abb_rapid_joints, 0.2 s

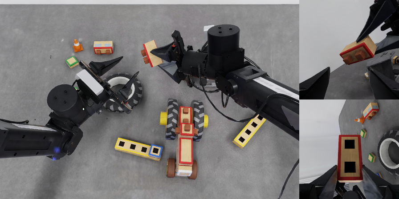R joints 23 102 70 6 -34 73, 425 -15 204, 47 81 -35, -16 -32 -94, 31. L joints -25 104 37 72 18 17, 403 57 191, 73 -68 9, -62 -72 -32, 53. Camera -3 2 716, 51 0 -86, 1 -100 1
T_ROB_R: MoveAbsJ [23.3,102.5,70.5,6.1,-34.4,73.1], vmax, fine, tool0;
T_ROB_R: g_MoveTo 31.1;
T_ROB_L: MoveAbsJ [-24.9,103.6,37.5,72.5,18.2,17.4], vmax, fine, tool0;
T_ROB_L: g_MoveTo 52.9;

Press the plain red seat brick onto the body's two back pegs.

T_ROB_R: MoveAbsJ [23.7,102.5,70.7,6.9,-35.0,74.6], vmax, fine, tool0;
T_ROB_R: g_MoveTo 0.0;
T_ROB_L: MoveAbsJ [-25.3,103.3,37.1,72.6,18.0,33.6], vmax, fine, tool0;
T_ROB_L: g_MoveTo 53.8;
